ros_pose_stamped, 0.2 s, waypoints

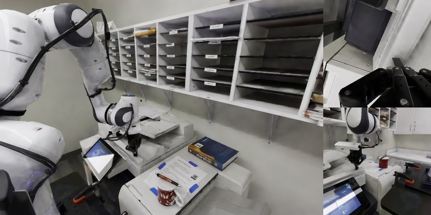R 465 154 72, 1 -2 -100, 96 28 1, 0. Camera 11 -460 616, 70 63 -34, 67 -74 -1
pose: {position: {x: 0.4653, y: 0.1538, z: 0.0715}, orientation: {x: 0.601, y: 0.799, z: -0.005, w: 0.012}}
gripper: {position: 0.0000}

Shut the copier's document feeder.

pose: {position: {x: 0.4647, y: 0.1592, z: 0.0633}, orientation: {x: 0.598, y: 0.801, z: 0.000, w: -0.001}}
